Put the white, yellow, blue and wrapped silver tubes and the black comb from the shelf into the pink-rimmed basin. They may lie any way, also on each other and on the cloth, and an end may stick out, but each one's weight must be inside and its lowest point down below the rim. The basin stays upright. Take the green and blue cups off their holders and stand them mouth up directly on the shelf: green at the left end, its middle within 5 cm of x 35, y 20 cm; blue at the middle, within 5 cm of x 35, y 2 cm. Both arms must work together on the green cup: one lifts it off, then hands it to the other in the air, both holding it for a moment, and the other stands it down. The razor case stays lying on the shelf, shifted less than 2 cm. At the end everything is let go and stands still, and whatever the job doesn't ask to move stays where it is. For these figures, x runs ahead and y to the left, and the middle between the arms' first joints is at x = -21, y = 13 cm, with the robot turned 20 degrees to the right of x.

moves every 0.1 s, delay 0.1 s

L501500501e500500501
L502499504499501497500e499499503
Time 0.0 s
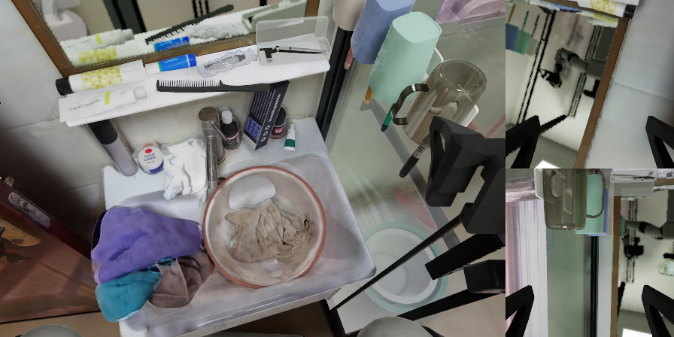C561 R549563301501536593400501501090e590607228 L425565306502539592405529490089e383610223

L505498508498502493500e498497506
L508498512497503489500e497496508
L511496515497504487500e496495511
L514495518496504484500e495493514
L517495521495505482500e495491516
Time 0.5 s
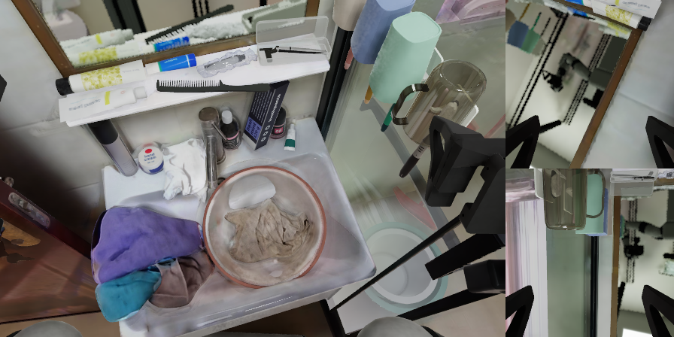C561 R549563301501536593400501501090e590607228 L427565312512543590411545490089e382609226

L518495523493505481500e494489517
L518495525492504479500e494487519
L518494526491502478500e495486519
L518496528490501478500e495485519
L518498529489500478500e495483520
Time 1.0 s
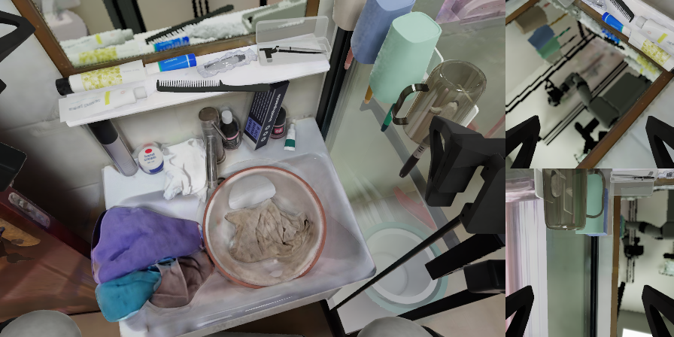C561 R549563301501536593400501501090e590607228 L435564325534548581433573484089e380604235

L517502529487498479500e496482519
L515504529486496480500e497481518
L513507529485495481500e497480517
L511511528485493482500e498480516
L508515526484490484500e499480513
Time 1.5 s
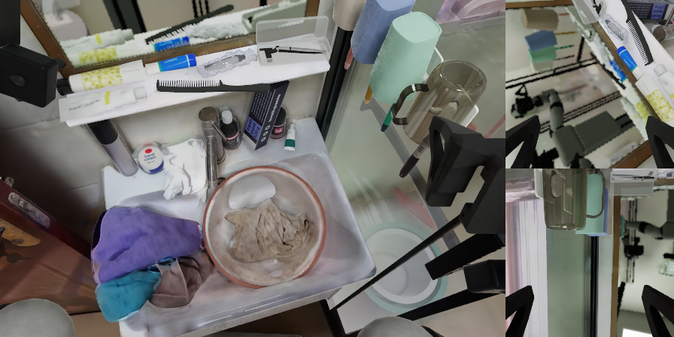C561 R549563301501536593400501501090e590607228 L442569340548554569466584458089e378596244

L506520523484489486500e499479512
L503523519484488488500e500479510
L500527515483487491500e501480508
L498530511483486493500e501480507
L495529507485486495500e501481505
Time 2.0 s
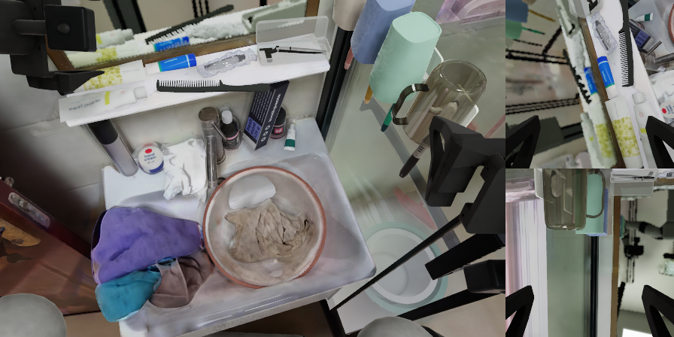C561 R549563301501536593400501501090e590607228 L443584351547565560497569428089e378587249

L493528503486486496500e501482503
L491529499487487498500e502484502
L491527496488488499500e502485501
L491523494489489500500e502487501
L491520493490490501500e502489501
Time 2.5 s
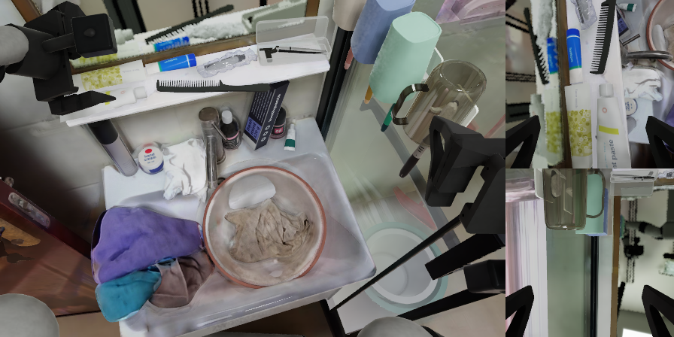C561 R549563301501536593400501501090e590607228 L439600351538577551519547414089e379579251

L492514494493492502500e501491500
L494509496496494502500e501493499
L495504498498497501500e500495499
L497500499e500497498
hold
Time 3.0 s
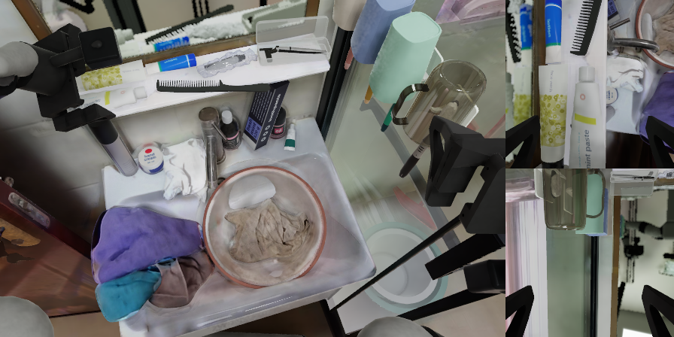C561 R549563301501536593400501501090e590607228 L437606349532583546527538412089e380576251

hold
hold
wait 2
L501502503498499502460
L502505506495498504460
L506503510493497505474
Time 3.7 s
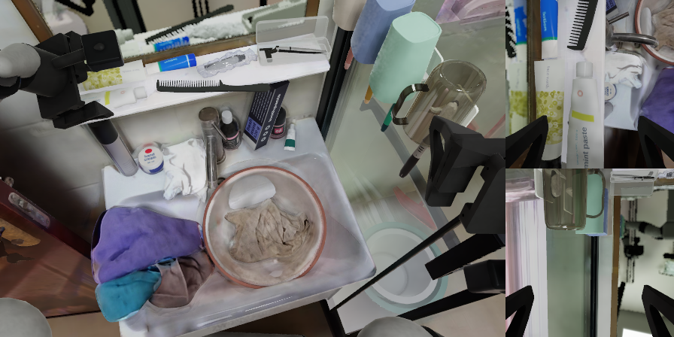C561 R549563301501536593400501501090e590607228 L436609348529586543527535410065e380577253

L505496514494497506494
L506495512495498505500
L505497509496498504500
L503499508497498503500
L503501507496499503500
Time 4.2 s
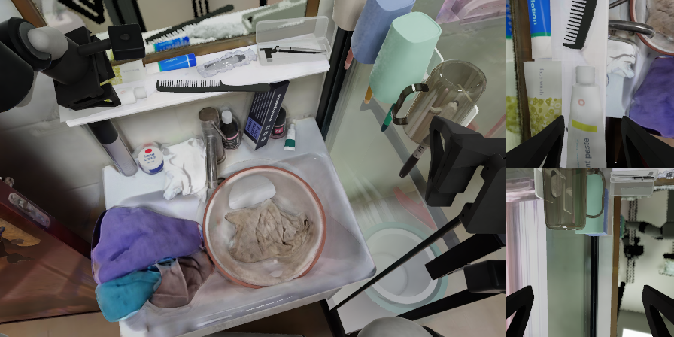C561 R549563301501536593400501501090e590607228 L438612352520592533528527408048e386578263

L501501507496498504500e510491512
L502501507496498504500
L502498506498499503500
L501497504
L500499502
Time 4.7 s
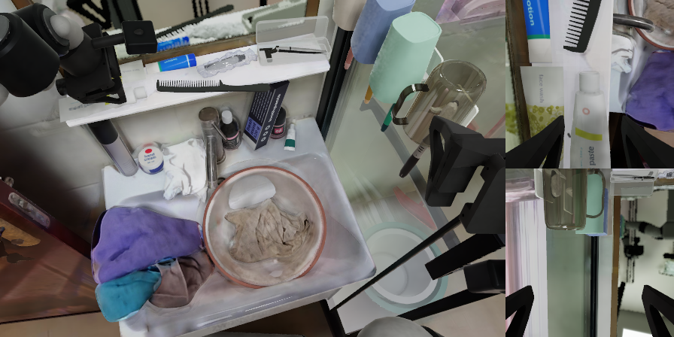C561 R549563301501536593400501501090e590607228 L439613355515595528528523407048e390576268

hold
hold
hold
hold
hold
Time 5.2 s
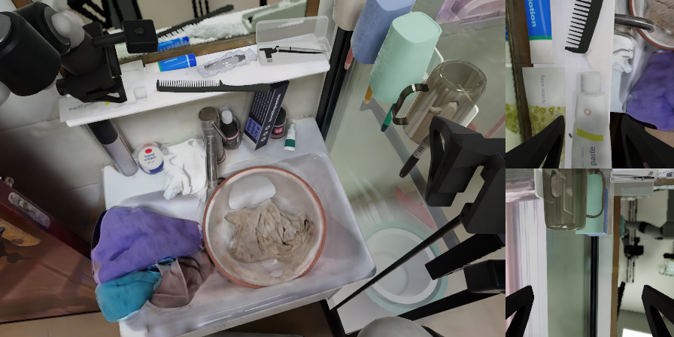C561 R549563301501536593400501501090e590607228 L439613355514595528528523407048e390576269

hold
L500507502
L501513504
L502515504
L502515504
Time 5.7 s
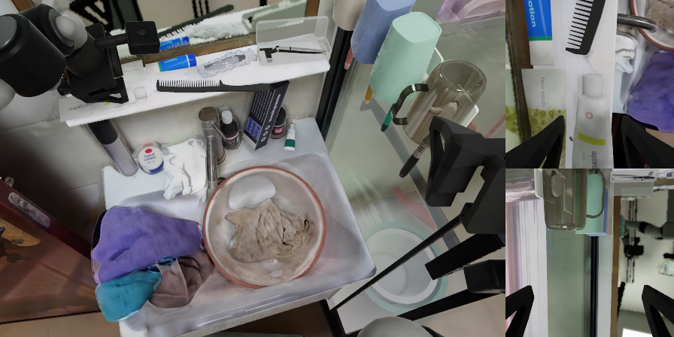C561 R549563301501536593400501501090e590607228 L440615356514595528529523407048e391577269

L501510504500500500500
L501509504
L501508503
L501509503
L501509503500501500500
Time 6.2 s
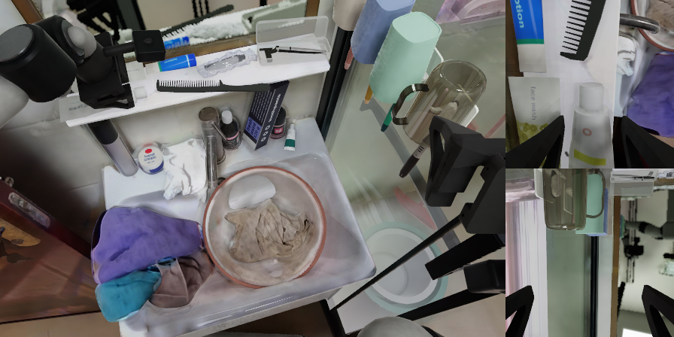C561 R549563301501536593400501501090e590607228 L440620357514595527529522407048e391580271

L501507503
L501503502
hold
hold
hold
L500501501501501500460
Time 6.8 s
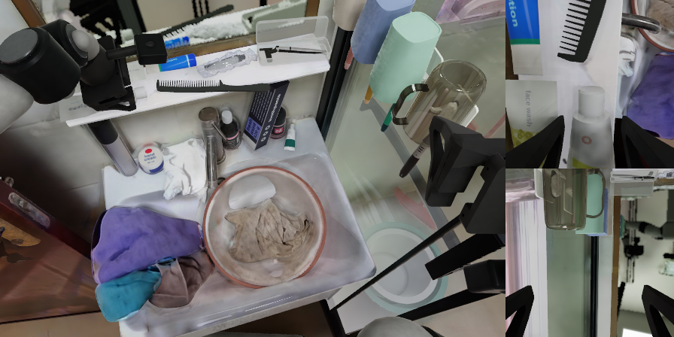C561 R549563301501536593400501501090e590607228 L440621358514595526529521407048e392581271

L500501501501501500460
L501502500500500500466
L501503500500500500469
L502489497500500500469
L503477494500500500469
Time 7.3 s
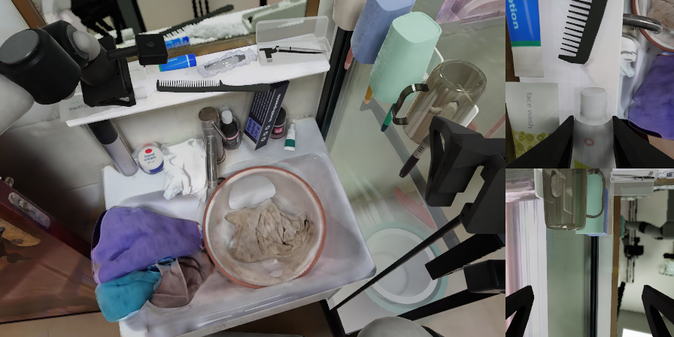C561 R549563301501536593400501501090e590607228 L440622358514595527529522407031e392580271

L510471489500501499490
L517471486
L527486480498501498490
L531497478498502498490
L529504481497503498490
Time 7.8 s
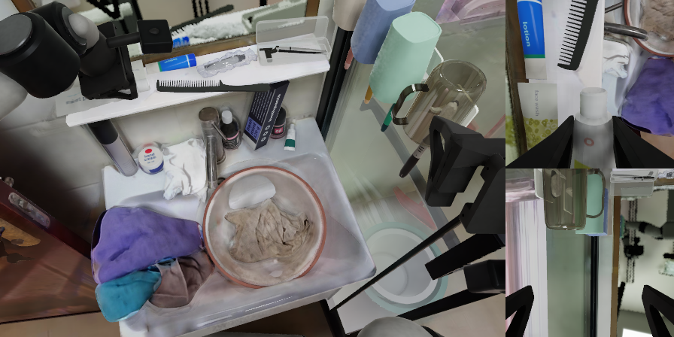C561 R549563301501536593400501501090e590607228 L446612352515595527529522407031e393576271

L529508483498502498490e506497506
L530511484498501499490e508499509
L533511483498502499490
L526505488
L522509492
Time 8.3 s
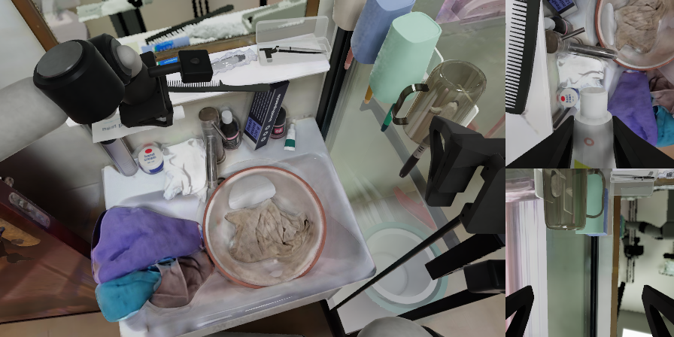C561 R549563301501536593400501501090e590607228 L461618343518596521526516405031e396577275

L525515491500501499490
L533520487
L523514491
L521515493499501499490e509507509
L523520494e512511511
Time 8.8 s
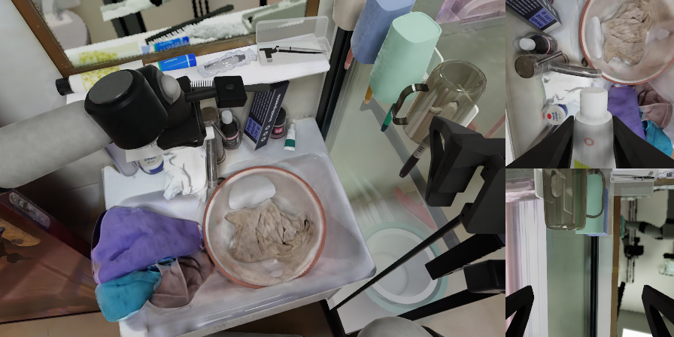C561 R549563301501536593400501501090e590607228 L472625339519596520524516404031e401583281

L528525491498501499490
L520518493
L517520495
L520523496499500499490
L525528495
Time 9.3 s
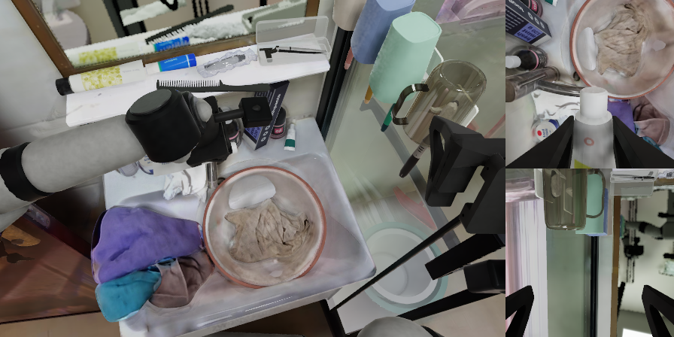C561 R549563301501536593400501501090e590607228 L482635336520596520523515404031e407590285

L518521495
L517519497
L520524496499500499490
L524530493498501499490
L517523493497501499490
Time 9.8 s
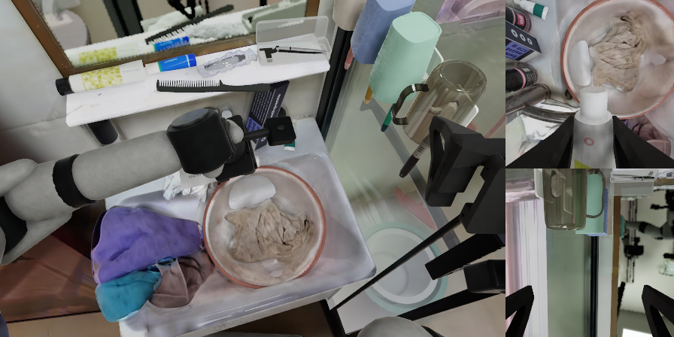C561 R549563301501536593400501501090e590607228 L492647335521596519523514404031e415600288

L515520498
L517523502
L521532498499501499490
L515524495e510510501
L513521499e509508501
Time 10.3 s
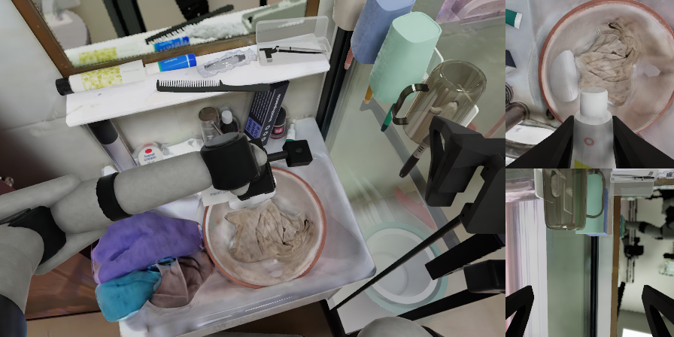C561 R549563301501536593400501501090e590607228 L500661333521596516522511403031e422610289

L514525501
L518532500
L513525496
L511523500499501499490
L511527504
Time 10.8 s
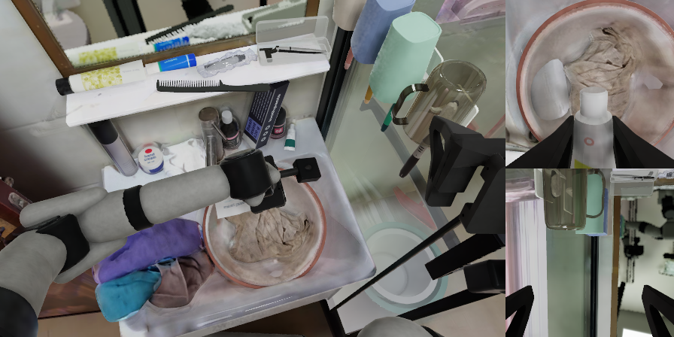C561 R549563301501536593400501501090e590607228 L506674332522596515522510403031e427616288

L510535504
L508526498
L508524500e507504499
L507528505e508504500
L506535504
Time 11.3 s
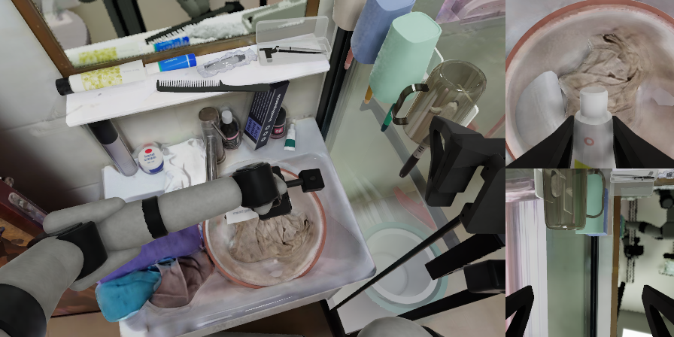C561 R549563301501536593400501501090e590607228 L509688334522596516522511403031e432621287

L505524499
L504524500499501499490
L504529505
L501534506
L502526500
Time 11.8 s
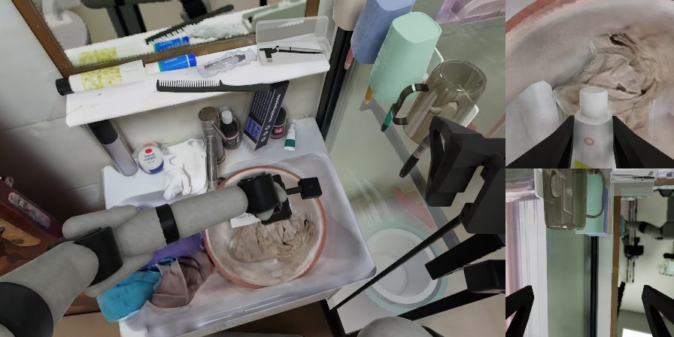C561 R549563301501536593400501501090e590607228 L510703337522596516521511403031e437624286

L504519501
L504517503
L502517502
L500515500
L502510502
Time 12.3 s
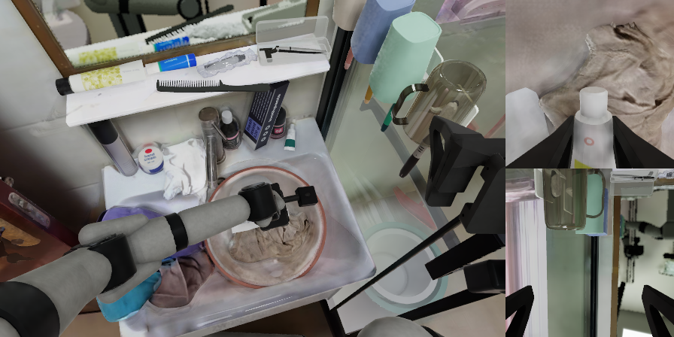C561 R549563301501536593400501501090e590607228 L510714337522596515521510403031e441627285

L502507502
L503506502
L502506501
L501507501
L502507501
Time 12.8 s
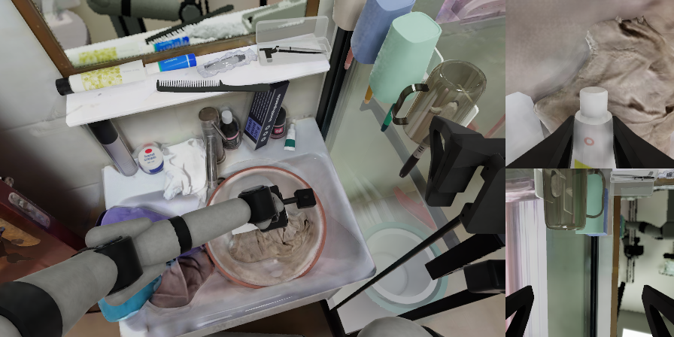C561 R549563301501536593400501501090e590607228 L510718338522596515521510403031e443629284

L502504501
L503501500
L502499501
L502499501
hold
